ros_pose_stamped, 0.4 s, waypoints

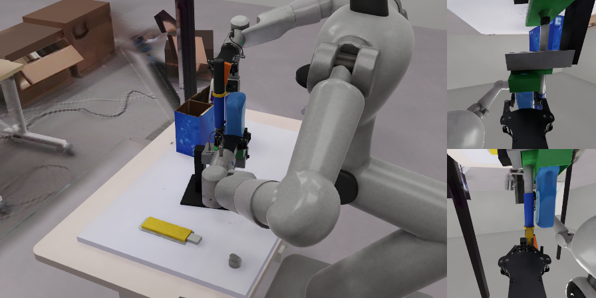R 383 -10 362, -15 97 -17, -99 -15 -1, 0. L 300 57 240, 23 -97 -1, 97 23 0, 54. Camera -165 1132 935, 35 -76 -54, -91 -42 0
right_pose: {position: {x: 0.3825, y: -0.0099, z: 0.3624}, orientation: {x: -0.581, y: 0.497, z: 0.487, w: 0.421}}
right_gripper: {position: 0.0000}
left_pose: {position: {x: 0.3001, y: 0.0574, z: 0.2398}, orientation: {x: 0.441, y: 0.559, z: -0.435, w: 0.550}}
left_gripper: {position: 0.0543}

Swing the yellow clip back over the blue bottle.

right_pose: {position: {x: 0.3362, y: -0.0083, z: 0.3602}, orientation: {x: -0.580, y: 0.499, z: 0.487, w: 0.420}}
left_pose: {position: {x: 0.2996, y: 0.0577, z: 0.2394}, orientation: {x: 0.444, y: 0.559, z: -0.435, w: 0.549}}
left_gripper: {position: 0.0541}
